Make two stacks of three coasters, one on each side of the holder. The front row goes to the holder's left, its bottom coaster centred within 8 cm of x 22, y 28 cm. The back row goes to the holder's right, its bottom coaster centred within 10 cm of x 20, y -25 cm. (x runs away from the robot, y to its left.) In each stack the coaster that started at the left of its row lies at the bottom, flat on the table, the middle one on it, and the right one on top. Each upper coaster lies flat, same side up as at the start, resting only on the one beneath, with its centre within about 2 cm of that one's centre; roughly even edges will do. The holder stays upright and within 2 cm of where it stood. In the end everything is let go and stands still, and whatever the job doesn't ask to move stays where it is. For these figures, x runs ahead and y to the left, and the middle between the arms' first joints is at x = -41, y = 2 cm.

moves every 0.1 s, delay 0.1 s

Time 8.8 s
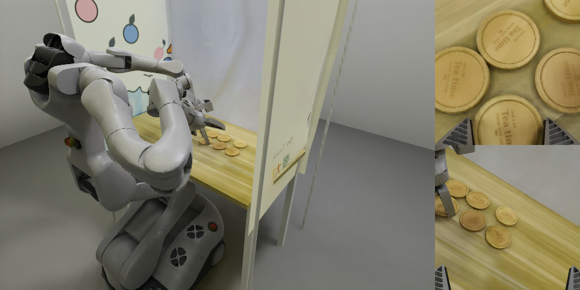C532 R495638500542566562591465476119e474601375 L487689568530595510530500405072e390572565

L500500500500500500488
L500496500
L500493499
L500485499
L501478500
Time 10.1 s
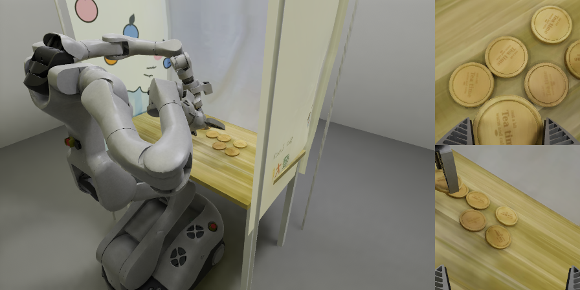C532 R495638500542566562591465476119e474601375 L486664568529595510530501405072e388557566

L502495499
L501498498
L502498499
L502498499
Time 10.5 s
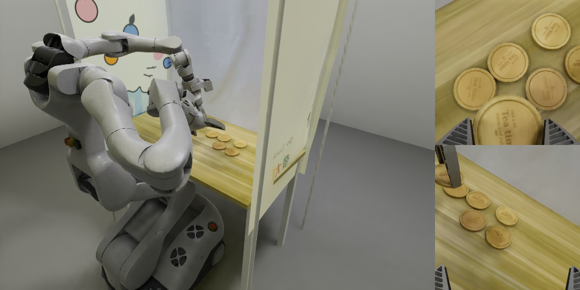C532 R495638500542566562591465476119e474601375 L486662568529595510530501405072e387555566

L501498499
hold
hold
hold
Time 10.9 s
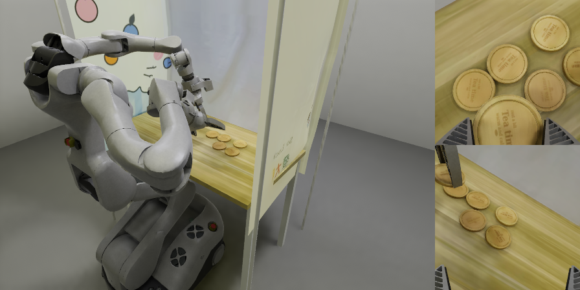C532 R495638500542566562591465476119e474601375 L487661568530595510530500405072e386554566

hold
L491502518501496500490e493498504
L467505562502487501490e478491512
L436504612502475502490e461484518
L410497641501466500490e447480520
L442492590501478499490e464486512
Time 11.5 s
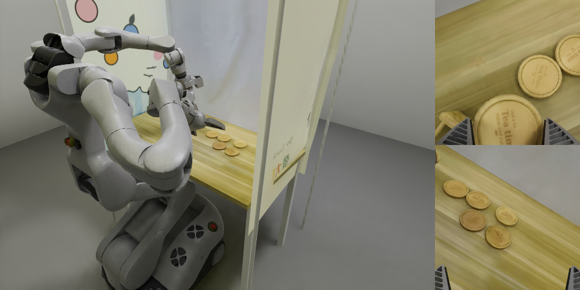C532 R495638500542566562591465476119e474601375 L468665597523596517551503414072e377551570

L437490581501478497490e462488509
L422496579499476497490e457489509
L431493570501479497490e462492507
L473492529500491497490e482495502
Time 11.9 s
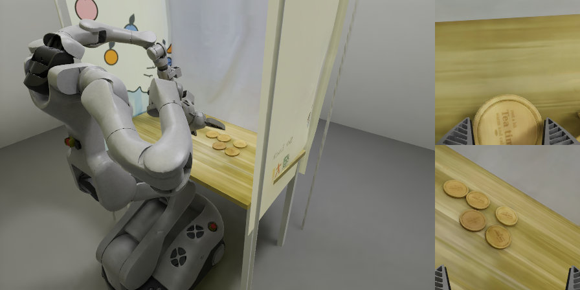C532 R495638500542566562591465476119e474601375 L439664630518595524576502435072e362546575

L495496506
hold
hold
hold
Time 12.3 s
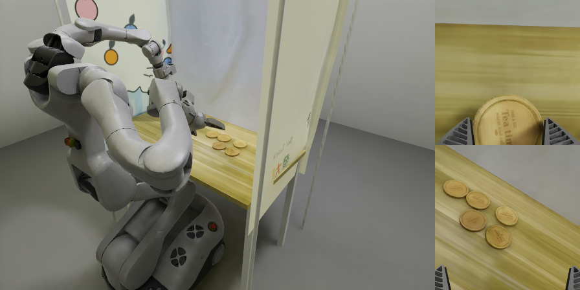C532 R495638500542566562591465476119e474601375 L435663635519595525579500439072e358546575

hold
L500514500
L500528500
L498537501
L498537501
L498533501
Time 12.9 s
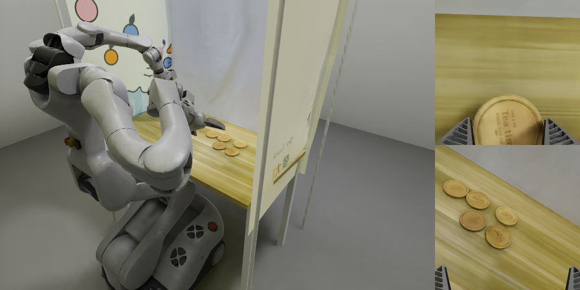C532 R495638500542566562591465476119e474601375 L435672634520595525579499439072e360550576

L498531501
L499526501
L499522501
L499518501
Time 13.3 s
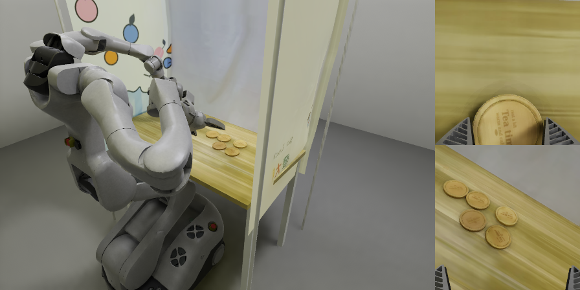C532 R495638500542566562591465476119e474601375 L435683634520595525579499439072e362555577

L498516501
L498511502
L499508502
L499505502501500501519
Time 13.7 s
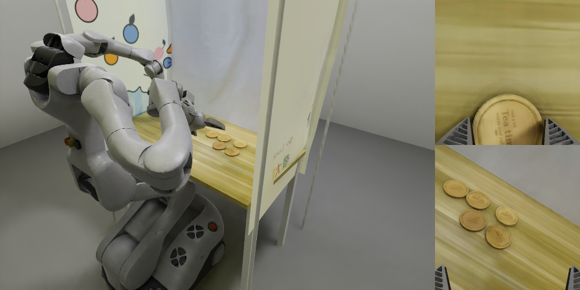C532 R495638500542566562591465476119e474601375 L435687634520595524579499439072e363558577

L499503502501500501519
L499498502501500500514
L498495502
L499485502
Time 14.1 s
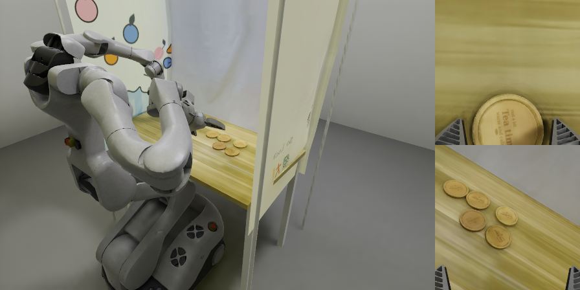C532 R495638500542566562591465476119e474601375 L435688634519595525579500439088e363558577

L500477502
L501467501
L501461501
L502457501
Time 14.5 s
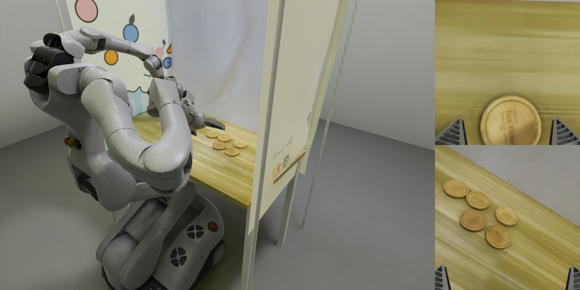C532 R495638500542566562591465476119e474601375 L435678634519595525579500439088e361553576

L502455501
L502472501
L501489502
hold
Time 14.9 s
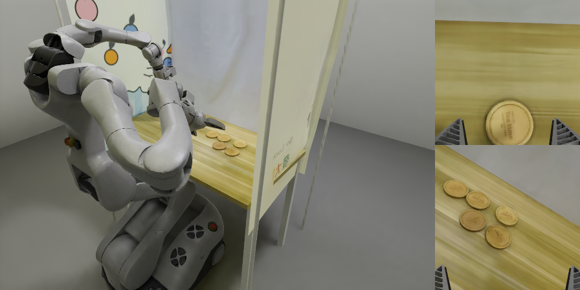C532 R495638500542566562591465476119e474601375 L435665635519595525579500439088e358547575

hold
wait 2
L507499496500501500500e506500499
L525498486501505501500e517500497
L549498469501510501500e531500493
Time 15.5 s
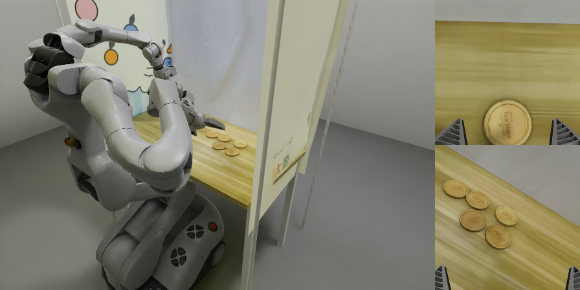C532 R495638500542566562591465476119e474601375 L437665634519595525579501438088e360546575

L568502449501515501500e544502488
L579505430501518501500e551503483
L586507413501521501500e556505476
L584509399500522501500e557507470
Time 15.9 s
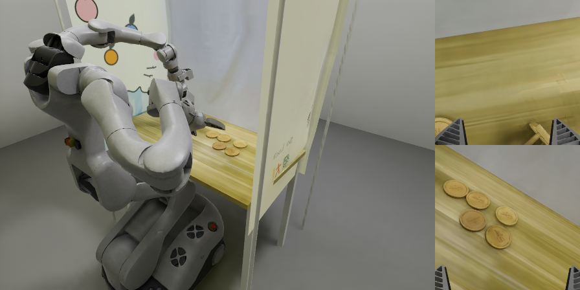C532 R495638500542566562591465476119e474601375 L464664613524594523564502423088e376547569

L575511391499522501500e554509466
L561511390498520501500e547509465
L546511399498517500500e537508468
L532509418499514500500e527507473
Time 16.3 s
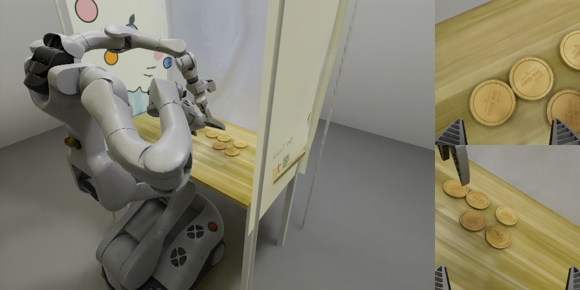C532 R495638500542566562591465476119e474601375 L493666572529595514540501408088e396549558

L519506448499508500500e517505482
L507504478499503500500e508504492
L501502495
L500501498
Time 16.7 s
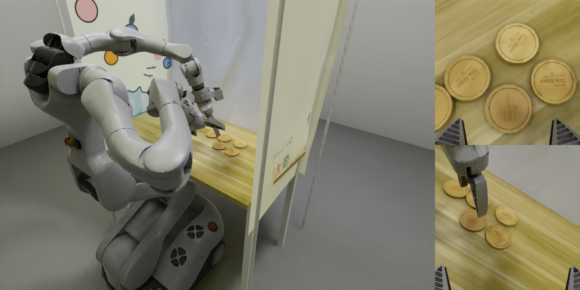C532 R495638500542566562591465476119e474601375 L499668555530595510530500405088e402550551

L501501498
L501501498
L501501498
L501501498
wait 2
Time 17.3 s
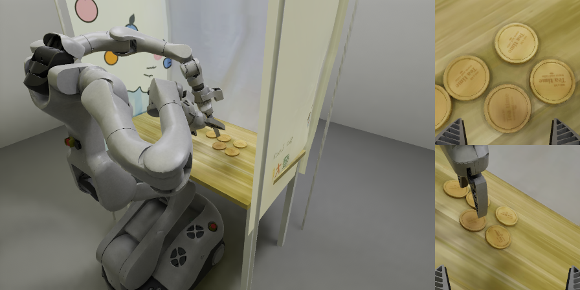C532 R495638500542566562591465476119e474601375 L499668554530595510530500405088e403551551

hold
L509510503500501500496
L518520506
L512527505501502501500
L506529501501502502500
L501527501501502501500
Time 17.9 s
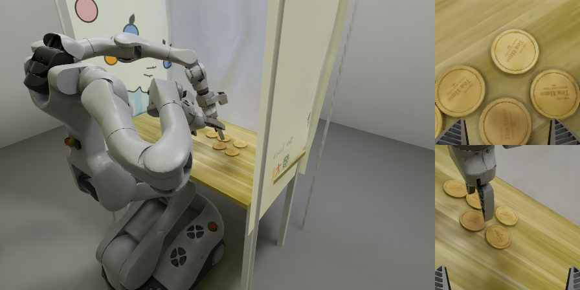C532 R495638500542566562591465476119e474601375 L505675556531595509530499404084e408556545

L499524500
L498519502501502501500
L499515503
L498512502501502501500
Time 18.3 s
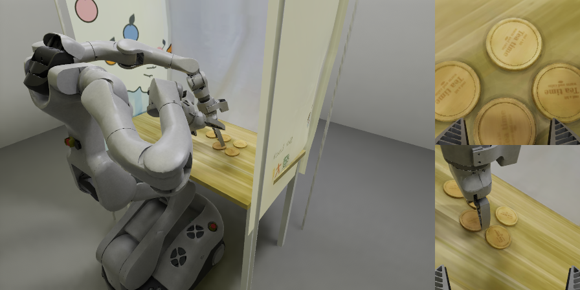C532 R495638500542566562591465476119e474601375 L506683555531595508528499404084e410562542

L497511502501503500500e499507502
L497509503e499507503
L499508503
L500507502
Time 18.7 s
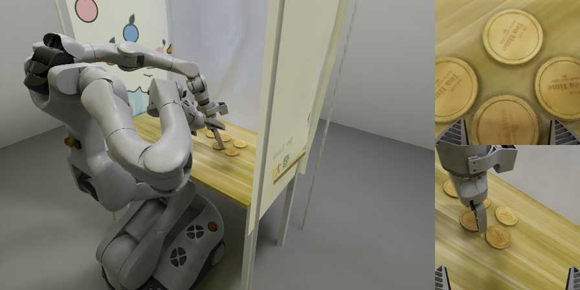C532 R495638500542566562591465476119e474601375 L505687555531595508525500403084e411564542

L499507503
L498504503
L499501504
L499500504501500501494
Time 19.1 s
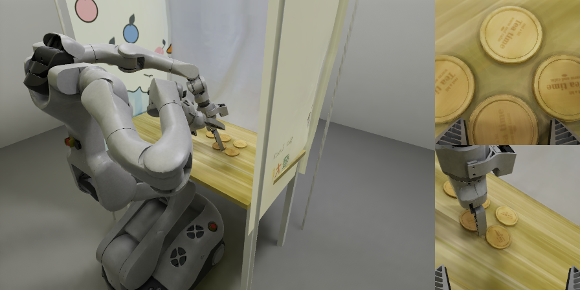C532 R495638500542566562591465476119e474601375 L505689555531595507525499403084e411565541

L499500504501500501494
L497502503e498503503
L497502503e497502505
L495503504
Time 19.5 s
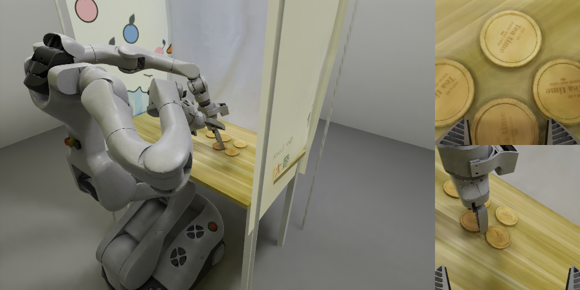C532 R495638500542566562591465476119e474601375 L506688555531595508526499403078e411566540

L499500502
L500499501501500500480
L500499501501500500480
L501499500500500500487
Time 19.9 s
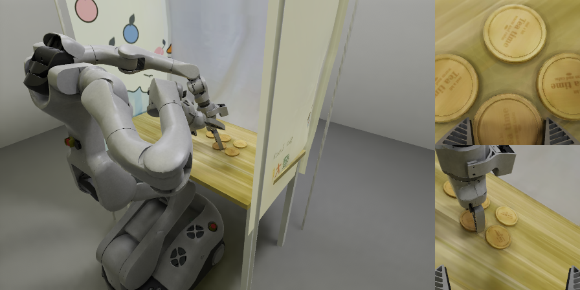C532 R495638500542566562591465476119e474601375 L505689556530595508525501403072e411566541

L501500501500500500487
L500500499500500500487
L500497499
L500493500
